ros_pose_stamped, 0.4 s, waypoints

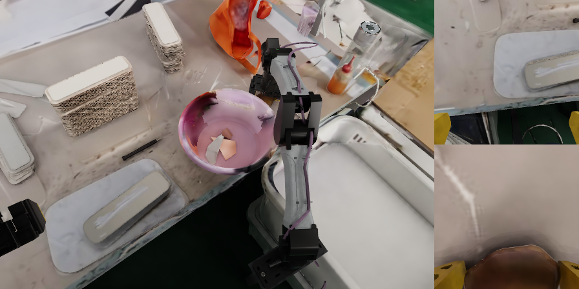R 501 -488 14, 17 -16 -97, -66 -75 1, 70. L 274 278 312, 47 0 -88, 3 -100 1, 94. Camera 9 22 811, 42 -27 -86, -48 -88 4
right_pose: {position: {x: 0.5006, y: -0.4882, z: 0.0136}, orientation: {x: 0.929, y: -0.351, z: 0.109, w: 0.047}}
right_gripper: {position: 0.0698}
left_pose: {position: {x: 0.2743, y: 0.2775, z: 0.3122}, orientation: {x: 0.971, y: 0.013, z: 0.240, w: 0.001}}
left_gripper: {position: 0.0944}

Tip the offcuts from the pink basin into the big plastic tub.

right_pose: {position: {x: 0.4996, y: -0.4880, z: 0.0106}, orientation: {x: 0.929, y: -0.352, z: 0.106, w: 0.042}}
right_gripper: {position: 0.0346}
left_pose: {position: {x: 0.2742, y: 0.2775, z: 0.3124}, orientation: {x: 0.971, y: 0.013, z: 0.240, w: 0.002}}
